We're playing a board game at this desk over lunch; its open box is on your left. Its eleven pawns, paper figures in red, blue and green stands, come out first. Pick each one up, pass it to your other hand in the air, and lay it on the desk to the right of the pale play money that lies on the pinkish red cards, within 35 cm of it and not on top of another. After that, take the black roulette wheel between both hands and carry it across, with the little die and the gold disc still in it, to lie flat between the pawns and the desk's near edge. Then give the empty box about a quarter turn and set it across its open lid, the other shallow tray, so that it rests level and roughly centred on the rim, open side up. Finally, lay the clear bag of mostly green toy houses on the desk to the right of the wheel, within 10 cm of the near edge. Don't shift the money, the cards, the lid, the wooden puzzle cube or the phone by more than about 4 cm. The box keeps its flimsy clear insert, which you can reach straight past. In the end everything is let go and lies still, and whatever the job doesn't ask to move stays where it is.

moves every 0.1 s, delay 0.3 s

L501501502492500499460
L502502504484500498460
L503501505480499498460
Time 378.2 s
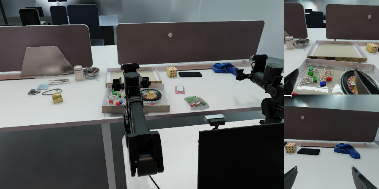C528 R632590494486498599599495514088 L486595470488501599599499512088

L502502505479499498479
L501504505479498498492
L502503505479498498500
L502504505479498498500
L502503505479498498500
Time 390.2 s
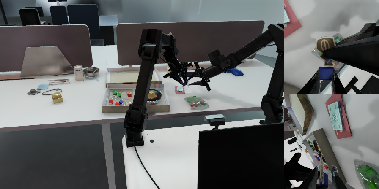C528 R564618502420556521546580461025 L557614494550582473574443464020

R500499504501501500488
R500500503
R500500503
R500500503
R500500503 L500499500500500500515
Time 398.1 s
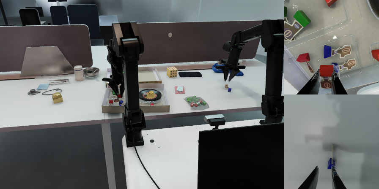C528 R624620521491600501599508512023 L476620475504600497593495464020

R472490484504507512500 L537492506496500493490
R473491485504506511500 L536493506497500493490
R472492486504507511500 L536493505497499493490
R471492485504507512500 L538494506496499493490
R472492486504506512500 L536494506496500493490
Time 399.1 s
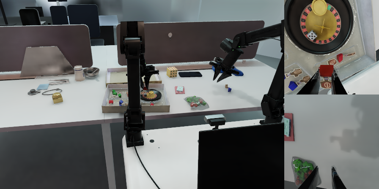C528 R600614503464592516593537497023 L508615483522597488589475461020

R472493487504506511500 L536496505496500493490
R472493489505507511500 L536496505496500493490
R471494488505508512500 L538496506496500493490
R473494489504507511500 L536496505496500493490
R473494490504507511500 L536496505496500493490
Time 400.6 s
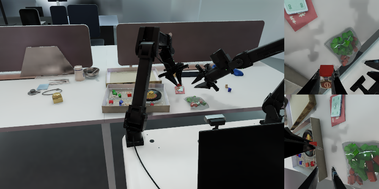C528 R566612484436565541567573487023 L551616493544586476578450462020

R492498502502503506500 L511495499498500496490
R492498502502503506500 L511496500498500496490
R492497502502503505500 L511495500498500497490
R494497502502502504500 L509495499498500497490
R497497502502502503500 L505495498
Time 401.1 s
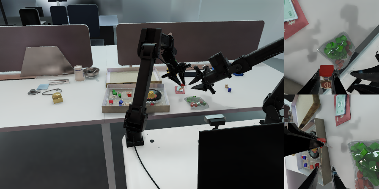C528 R563613484434560545561578486023 L555616494548584475575446463020

R498497502 L503496497
R499497502 L502496498
R499497502 L502496498
R499497502 L502496498
R499498502 L502496498
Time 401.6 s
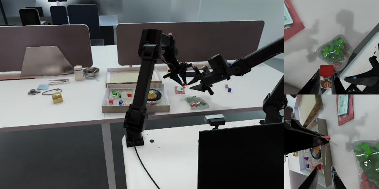C528 R562613483433558547560579486023 L557616494549583474574445463020

L501497499
L501498499
hold
hold
hold
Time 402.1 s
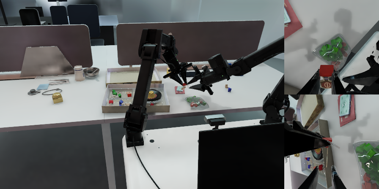C528 R561612484433557548558580487023 L557615494550582473574443464020

R493506507
R486513513500499500500
R485510513
R486503509
R490499505
R494499502
R496498501500498501477
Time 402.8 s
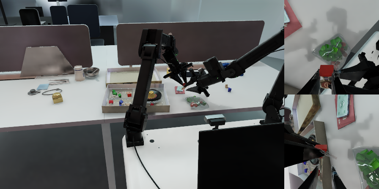C528 R557618488434558547559580486023 L557615494550582473574443464020

R497497501500498501477
R497497500500498500489
R498499499
hold
hold
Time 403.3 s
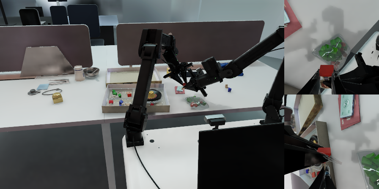C528 R556618489433557547558580486002 L557615494550582473574443464020

L499500500500501500515
L499499500500501500515
L493489504500500500511
L487480508
R508500506499499496499 L474485504501499503500
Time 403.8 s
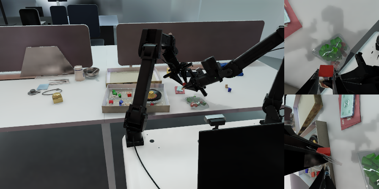C528 R556617489432557546559580488002 L557614493550582473574443464033

R515500511497497493499 L464496498501498507500
R518500512497496491499 L463500496502498508500
R521500513496495490499 L462500497503498508500
R525501515496494489499 L461503496503497509500
R525501515496494490499 L462504496503497509500
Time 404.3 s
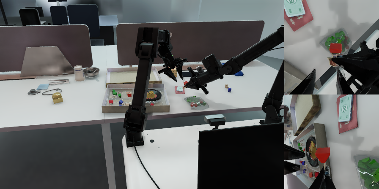C528 R560617493435563543564575487002 L546608494547585475578447465034

R525502513496493490499 L462504496504497509500
R525502514496493490499 L461505496504498509500
R525502514496494490499 L462505497504498508500
R525503514495493490499 L462506497503498508500
R526503514495493489499 L461506496503497509500
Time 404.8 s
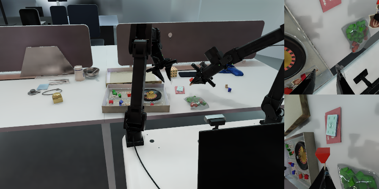C528 R571616502443574534576564489002 L529609491537591481585459468034

R525503513495493490499 L462506496503498509500
R525503512495493490499 L462506496504498509500
R526503514495493490499 L460507496504498509500
R525503513496494490499 L462506496503497508500
R525503512495494490499 L461506496503497508500
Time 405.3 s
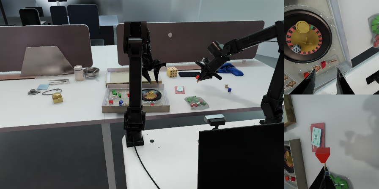C528 R582616510452584525586551492002 L513610488527595485591470471034

R526503513495493489499 L460507495503498509500
R526504513495494490499 L462507495503498509500
R527504513495494489499 L462507495503498509500
R528504514495494489499 L460507495503498509500
R527504513495495489499 L461507495503498509500
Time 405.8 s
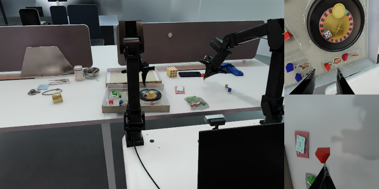C528 R593617520463592516593537498002 L496612484517598491595482475034

R527505512495495489499 L461508495502498509500
R528506513495494489499 L460508495502498510500
R527506513495494490499 L462508495502498509500
R525506511495495490499 L464507495503498509500
R521506508495495490499 L468507496503498509500
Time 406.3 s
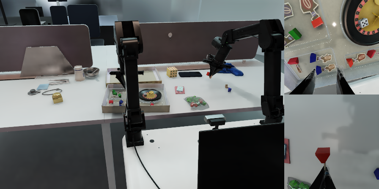C528 R605618529477597509597523504002 L480615481506600495598493479034

R519506506495496491499 L472507497502498508500
R516506504495496492499 L476506498501498507500
R511503500497498495499 L485504499501499505500
R508504498497498496499 L487504499501499505500
R507505499497498495499 L488505499501499505500
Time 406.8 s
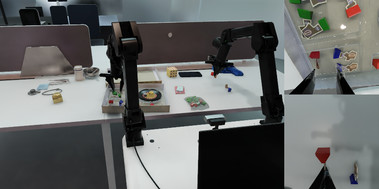C528 R613621535489599502599510511002 L467618479496600498599504483034

R507506499497498495499 L487506499501499505500
R507506498497498495499 L487505499501499505500
R506505499497498495499 L487505499501499505500
R506505499497499495499 L488504499501498505500
R506505498497499495499 L488504499501498505500
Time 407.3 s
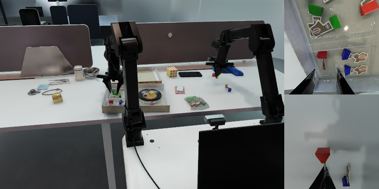C528 R615623536495600500599505514002 L464620478492600500598508485034

R504502497497499496499 L490503500500499504500
R503501497498499498499 L493502500500499503500
R502500496 L495502500
R501500496 L495502500
R501500496 L495501500
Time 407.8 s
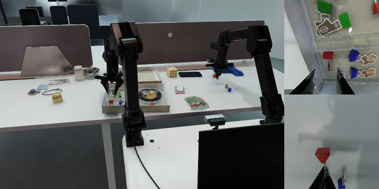C528 R617624537500600498599501516002 L461621478488599501598512486034

R502500496 L495501500
R501500496 L496501499
R501500497 L498501500
hold
hold
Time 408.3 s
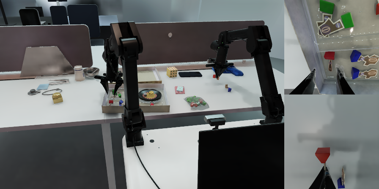C528 R617625537500600497599501516002 L460621478487599501598513487034

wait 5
R500509500 L500513499
R500519501 L500526499
R500521502 L500528500500499500500
R499519503 L500522502
R499515502 L500514502
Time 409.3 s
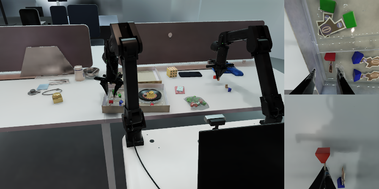C528 R618627536500600496599500517002 L460626477487599500598513487034

R499511502 L499509501
R500507502 L499504501
R500506502 L500502501
R500505501500501500523 L500501500500499500475
R500505501499501499523 L500501500500499500475
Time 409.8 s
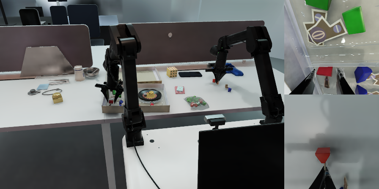C528 R617632536500600497599500516002 L460633477486599501598514487034

R500504501499500500516 L500500500500499500486
R500503501 L500500500500499500489
R499502500 L500500500500500500489
L500500500500500500489
hold
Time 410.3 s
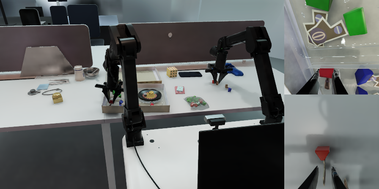C528 R618633536501600497599500516023 L460633477486599501598514488021

R500486500 L501486500
R500472500 L501472500
R492466492502503505500 L514463502499502496490
R485467483504506509500 L528464502497504492490
R479475479504507512500 L538475502496504490490
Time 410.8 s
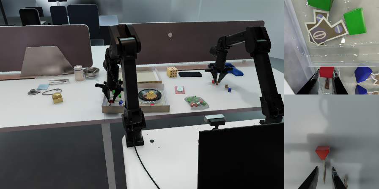C528 R617629537501600496599500516023 L460629478486599501598514488021

R477483480504506512500 L540483502496503491490
R480489483504505510500 L534489502497502492490
R480489484504506510500 L535492502498502492490
R478489483505506511500 L537493503497503492490
R479491484504505510500 L535494504498503492490
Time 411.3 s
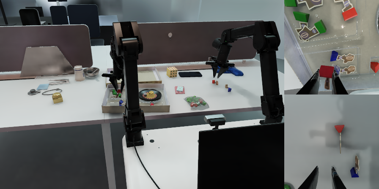C528 R610619528487599502599513508023 L474617480497600497598503482021

R478491484504505510500 L535495504497502492490
R477492482505506511500 L538495504497502492490
R479492483504506510500 L536496503498502493490
R478492485504506510500 L535496503498502492490
R477493484505506511500 L537496504497503492490
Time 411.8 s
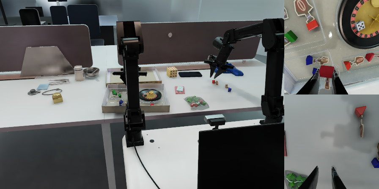C528 R602616518474596509597526502023 L490615483507600494597492477021

R479493484504505510500 L535496504497503492490
R478492485504505511500 L535497503497503492490
R477493483504506511500 L537497503497502492490
R478494484504506510500 L536497503497502492490
R477494485505506511500 L536497503497502492490
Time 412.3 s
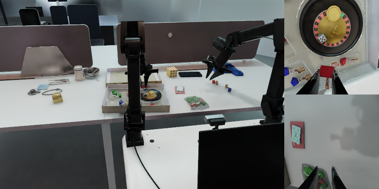C528 R593614510462591517592539496023 L505614486517598490594481473021

R477494485505506511500 L537497504497503492490
R479493487505506510500 L535497503498503492490
R479494487505506510500 L536497503497503492490
R478494486505507510500 L538497504497503492490
R479494487504506510500 L536498503497503492490
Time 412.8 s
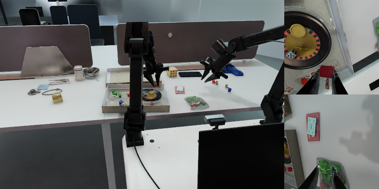C528 R583612500451584525585552491023 L522614488527595486590470469021

R478494488505506510500 L536498502497502492490
R477495486505507511500 L538497504497503491490
R479495488505507510500 L536497503498503492490
R480494491505507510500 L532497502498503492490
R482495493505506510500 L528497503498502492490
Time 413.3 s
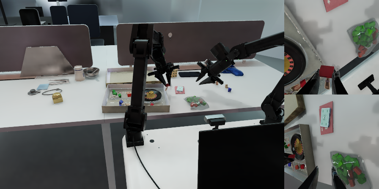C528 R573612491443575533576563488023 L538615491536591481585459466021

R484495494504505509500 L526498502498502493490
R487495497504505508500 L522497501498502494490
R489496499504505507500 L518496501498502494490
R490497500503504507500 L515497500498502494490
R492498501503504506500 L512497499498502495490
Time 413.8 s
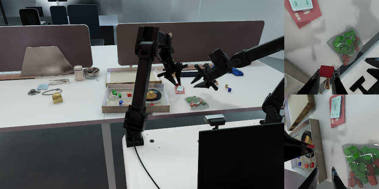C528 R566612485437566540568572487023 L550615493543587477580451464021

R493498502503504505500 L512497499498502496490
R493498502503503505500 L511496499498502496490
R493498502502503505500 L511496498499502496490
R493498501502503505500 L511496498499502495490
R495497501502502504500 L508496499499501496490
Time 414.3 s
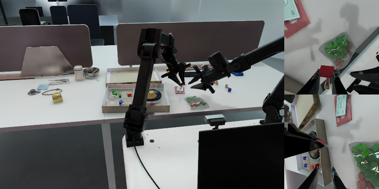C528 R563613484435561545562577486023 L555615494547585474577447464021

R498497502502502503500 L505497499499501497490
R499497503 L503497499
R499498502 L503497498
R499497502 L503496498
R499498502 L502496498
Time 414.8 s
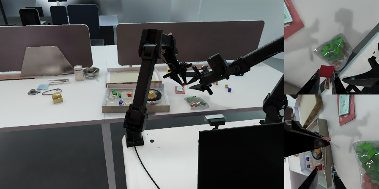C528 R561613484433558547559579486023 L557616494548583473575445464021

R500498502 L502497498
L501498499
hold
hold
hold
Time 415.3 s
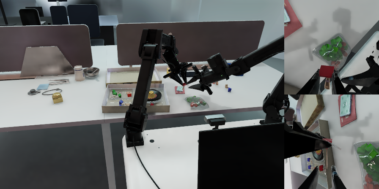C528 R561612484433557548558580486023 L557615493549582472574443464021

hold
R492506505
R484513511
R484512511
R487505509
R491501505
R494500503
R496499501500498501477
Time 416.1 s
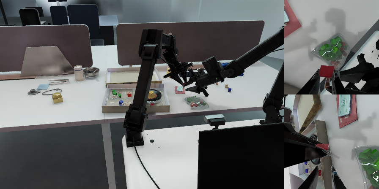C528 R556617488434557548559580485023 L557615493550582472574443464021

R497498500500498501477
R498499500500498500489
hold
hold
hold
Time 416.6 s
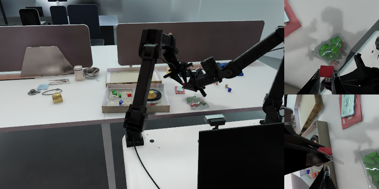C528 R555617488433557548558580486002 L557615493549582472574443464021

L500500500500500500515
L500499500500500500515
L493489503500500500511
L487479507
R509500503498498496499 L473484506502504502500
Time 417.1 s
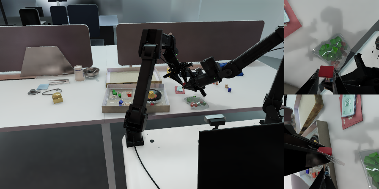C528 R555617489433557547558580486002 L557615493550582472574443464033

R517500507496496491499 L463495502504507505500
R520500508496495490499 L463501500504509506500
R525502507496494489499 L462501500506510506500
R529502508496493488499 L460503499506511506500
R529501509496493489499 L461504500506510506500
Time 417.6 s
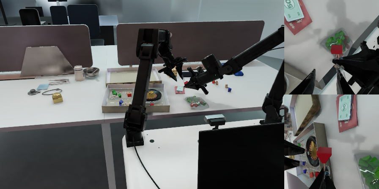C528 R559617492436563543564575486002 L546608496546585473573447457034

R529501509496492489499 L461505500506510506500
R531502508495492488499 L459505499506511506500
R529502508496493489499 L460505499506510506500
R529502507495493489499 L460505499506511506500
R531504508495492488499 L460506499506511506500
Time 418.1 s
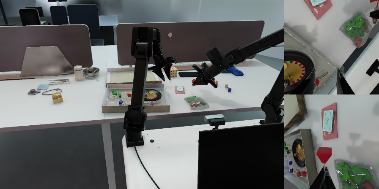C528 R573617498444576533578562488002 L529609496536590475568456442034

R530504507495492489499 L462506500506510505500
R530504507495492488499 L461507500506510506500
R530503507494492488499 L460507500506511506500
R529503507495493489499 L461507500506511506500
R530505506494493489499 L461507500506511506500
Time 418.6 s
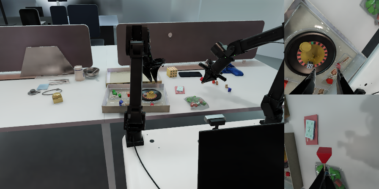C528 R587617504455586523588547492002 L512611495527594479561466429034

R531505507494492489499 L460507500506511506500
R530504507495493489499 L461507500506510506500
R531505507495493488499 L461508500506510506500
R532506508495493488499 L460509501506511506500
R531507507495494488499 L462508501506510506500
